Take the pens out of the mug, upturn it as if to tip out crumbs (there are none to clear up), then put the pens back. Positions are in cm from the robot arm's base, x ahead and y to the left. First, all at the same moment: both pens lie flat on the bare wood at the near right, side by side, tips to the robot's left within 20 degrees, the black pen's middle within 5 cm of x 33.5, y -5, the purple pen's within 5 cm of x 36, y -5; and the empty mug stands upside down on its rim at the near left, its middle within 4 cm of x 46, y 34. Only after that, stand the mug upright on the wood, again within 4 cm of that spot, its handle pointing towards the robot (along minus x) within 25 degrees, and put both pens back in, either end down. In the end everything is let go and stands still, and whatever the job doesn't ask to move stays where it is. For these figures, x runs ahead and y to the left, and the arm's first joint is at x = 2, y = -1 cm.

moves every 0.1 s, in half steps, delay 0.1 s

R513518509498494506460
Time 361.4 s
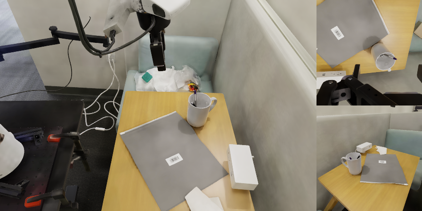C545 R505588385515597519500481598088e391480339

R526534516496488509460
R542554527494480515460
R556568535491472520460
R557564533491474520460
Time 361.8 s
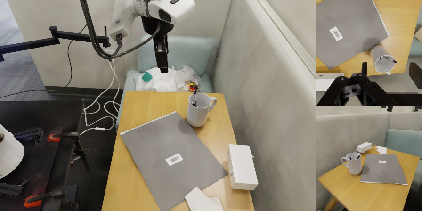C545 R507592386511598518497482598063e397480341

R563566535488472521465
R563568535488470521474
R562564534488470521483
R565566536486470520491
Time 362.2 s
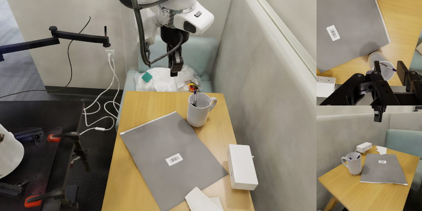C545 R514603391500599514486486598028e413485345

R568568536485468521500
R565562533486470520500
R566566534486470520500
R569568534483468520500
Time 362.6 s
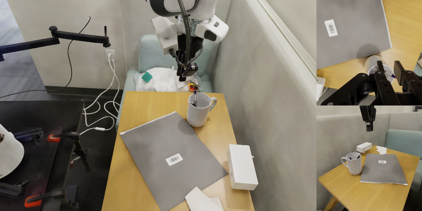C545 R521612396489599508474490596023e429493350

R564562531485470518500
R567564533483470517500
R567566533483468517500
R564558528484472516500
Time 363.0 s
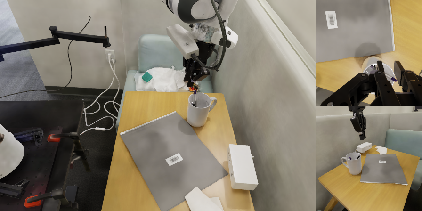C545 R528622401480598499462493592023e443505355

R562556527484474513500
R560550523485476511500
R555544519486476510500
R548536515487480508500
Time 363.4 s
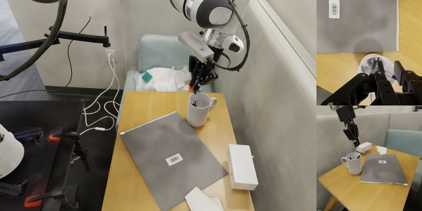C545 R534631405474596491452496588023e452520361

R541524507489484505500
R537518504489486505500
R532512500490488503500
R527510500490488503500
